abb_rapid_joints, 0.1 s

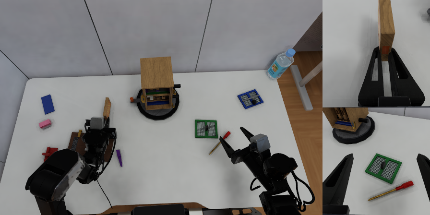R joints 1 66 -21 -30 23 0, 285 -259 178, 88 39 -26, 38 -92 -10, 83. L joints -22 117 -25 -74 16 -6, 422 207 35, 93 -8 -35, -9 -100 0, 12. Camera 72 -12 879, 42 -1 -91, -5 -100 -1
T_ROB_R: MoveAbsJ [1.2,66.2,-21.2,-30.4,22.9,0.0], vmax, fine, tool0;
T_ROB_R: g_MoveTo 82.6;
T_ROB_L: MoveAbsJ [-22.4,117.3,-25.3,-73.7,16.2,-6.2], vmax, fine, tool0;
T_ROB_L: g_MoveTo 11.8;

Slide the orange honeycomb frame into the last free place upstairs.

T_ROB_R: g_MoveTo 83.4;
T_ROB_L: MoveAbsJ [-22.8,116.3,-25.4,-73.0,16.4,-6.3], vmax, fine, tool0;
T_ROB_L: g_MoveTo 0.0;
